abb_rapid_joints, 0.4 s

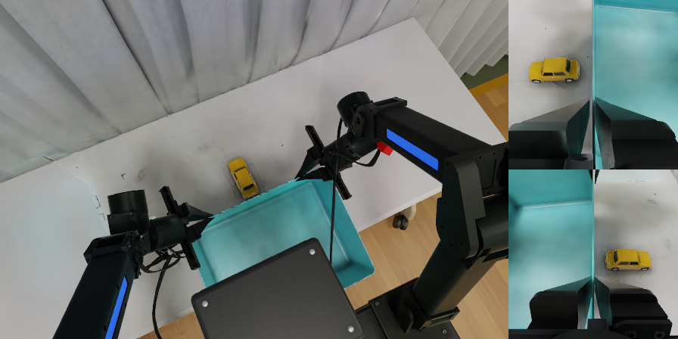R joints -9 116 69 -53 -49 75, 334 -165 144, 1 74 -67, 100 2 4, 3. L joints -14 109 60 -26 45 -109, 330 45 146, 4 -73 -68, -100 -2 -5, 3. Camera 186 7 844, 28 -12 -95, -40 -92 0
T_ROB_R: MoveAbsJ [-8.8,116.2,69.1,-52.8,-48.6,75.2], vmax, fine, tool0;
T_ROB_R: g_MoveTo 2.6;
T_ROB_L: MoveAbsJ [-13.8,108.6,60.3,-26.0,45.3,-109.3], vmax, fine, tool0;
T_ROB_L: g_MoveTo 2.5;

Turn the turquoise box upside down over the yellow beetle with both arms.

T_ROB_R: MoveAbsJ [-10.0,101.0,66.9,-50.7,-51.6,73.7], vmax, fine, tool0;
T_ROB_R: g_MoveTo 0.0;
T_ROB_L: MoveAbsJ [-15.1,93.3,57.6,-22.6,41.3,-109.1], vmax, fine, tool0;
T_ROB_L: g_MoveTo 0.0;
